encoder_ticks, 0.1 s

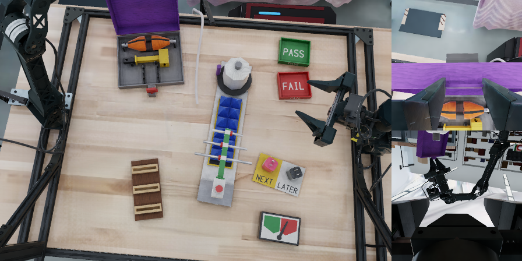R joints 0 1 0 4 19 -5, 56 -224 193, 32 95 3, -94 32 -8, 80. L joints 48 107 104 -70 -21 -48, 345 225 208, 44 7 -89, 16 -99 0, 40. Camera -258 27 964, 26 2 -97, 8 -100 0
2049,2065,2049,2088,2266,1988,80,2590,3264,3234,1250,1812,1499,40

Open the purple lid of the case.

2049,2065,2049,2088,2266,1988,80,2600,3282,3255,1242,1820,1507,34
